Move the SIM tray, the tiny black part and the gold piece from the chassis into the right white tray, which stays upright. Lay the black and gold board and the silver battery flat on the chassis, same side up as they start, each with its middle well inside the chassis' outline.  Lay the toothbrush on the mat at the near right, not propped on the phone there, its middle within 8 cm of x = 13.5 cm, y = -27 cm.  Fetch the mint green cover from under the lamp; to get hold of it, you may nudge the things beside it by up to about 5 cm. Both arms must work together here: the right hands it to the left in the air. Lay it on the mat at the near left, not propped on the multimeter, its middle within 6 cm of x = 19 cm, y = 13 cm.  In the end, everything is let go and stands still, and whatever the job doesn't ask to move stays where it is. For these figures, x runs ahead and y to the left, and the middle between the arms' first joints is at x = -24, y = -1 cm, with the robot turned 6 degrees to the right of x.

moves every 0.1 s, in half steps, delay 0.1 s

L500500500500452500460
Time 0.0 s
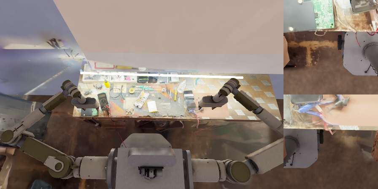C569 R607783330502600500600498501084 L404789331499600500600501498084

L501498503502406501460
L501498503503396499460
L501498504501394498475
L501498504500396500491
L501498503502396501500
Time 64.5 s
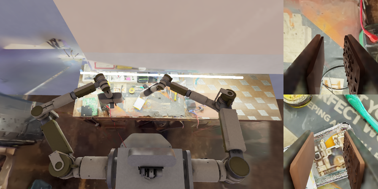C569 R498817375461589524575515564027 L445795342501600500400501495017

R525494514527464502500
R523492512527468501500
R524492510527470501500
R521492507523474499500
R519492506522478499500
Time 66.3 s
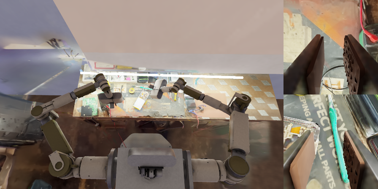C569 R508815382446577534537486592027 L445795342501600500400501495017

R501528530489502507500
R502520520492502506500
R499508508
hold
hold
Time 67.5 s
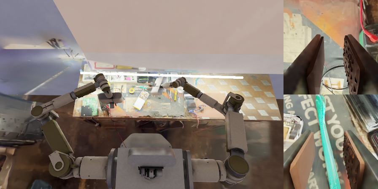C569 R508823387442577526537497593027 L445795342501600500400501495017

hold
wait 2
R500502500497502501500
R500504500
R500504500497500501500
R499506497
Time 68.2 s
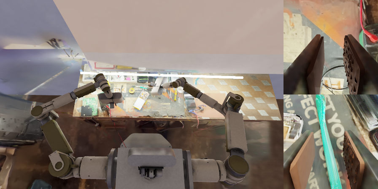C569 R508823387442577525538498592027 L445795342501600500400501495017

R500506500
R500504500
R500504500
R500506500
R498506499
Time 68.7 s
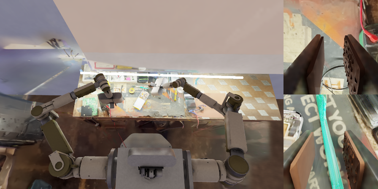C569 R508825387441577525538499593027 L445795342501600500400501495017

R498504499
R500504500
R500504500
R500504500
hold
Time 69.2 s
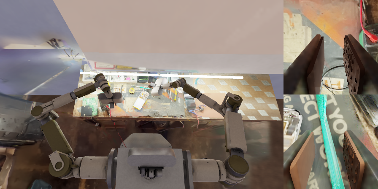C569 R508826387441577525538499593027 L445795342501600500400501495017

R500502500
hold
R500502500
R500504500
hold
R500502500
R500504500
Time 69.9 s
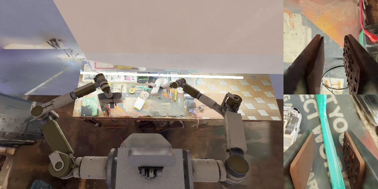C569 R508826387441577524538499593027 L445795342501600500400501495017

R500500500
R500500500
hold
hold
R500500500500500500474
R500500500500500500474
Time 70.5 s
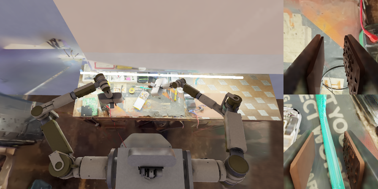C569 R508826387441577525538499593019 L445795342501600500400501495017

R500490500503500499491
R500480500507500498492
R501472498512500496492
R501464496517500493492
R494452479510500495492
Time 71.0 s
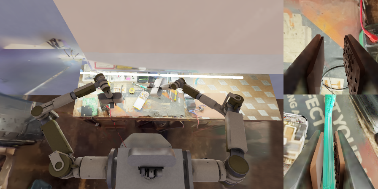C569 R507822385443577529537493593010 L445795342501600500400501495017

R492442461
R490424461
R486408460
R490442478
R499482497
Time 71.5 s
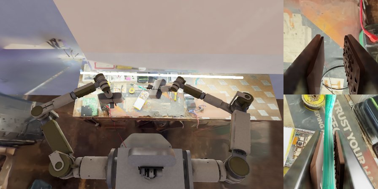C569 R504805376444577531538490592010 L445795342501600500400501495017

hold
hold
hold
R509506497497498501492
R539520485
R577538471496496501492
